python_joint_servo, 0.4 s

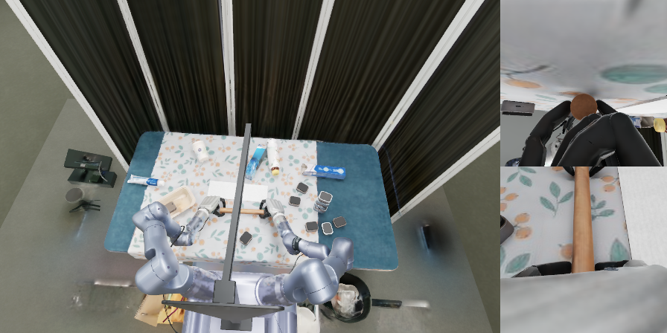R joints 33 -108 28 -83 -42 43 -39, 394 -62 13, -4 76 -65, 100 1 -5, 27, tips -12 95 118, -25 118 139, -30 80 93, -38 85 71, -52 85 59. L joints -56 -99 8 -83 35 65 6, 388 118 11, -3 -82 -57, 100 1 -6, 26, tips 19 93 115, 42 119 135, 34 78 80, 43 82 63, 56 84 49. Camera -140 -34 1329, 52 3 -86, 7 -100 1
right.servo_j([0.568, -1.884, 0.490, -1.453, -0.728, 0.750, -0.684])
right.gripper.move(0.027)
right.move_thumb(-0.012, 0.095, 0.118)
right.move_index(-0.025, 0.118, 0.139)
right.move_middle(-0.030, 0.080, 0.093)
right.move_ring(-0.038, 0.085, 0.071)
right.move_little(-0.052, 0.085, 0.059)
left.servo_j([-0.983, -1.719, 0.139, -1.452, 0.610, 1.137, 0.097])
left.gripper.move(0.026)
left.move_thumb(0.019, 0.093, 0.115)
left.move_index(0.042, 0.119, 0.135)
left.move_middle(0.034, 0.078, 0.080)
left.move_ring(0.043, 0.082, 0.063)
left.move_little(0.056, 0.084, 0.049)

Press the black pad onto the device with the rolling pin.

right.servo_j([0.568, -1.884, 0.490, -1.453, -0.728, 0.749, -0.682])
right.gripper.move(0.013)
left.servo_j([-0.983, -1.716, 0.138, -1.456, 0.609, 1.136, 0.097])
left.gripper.move(0.013)
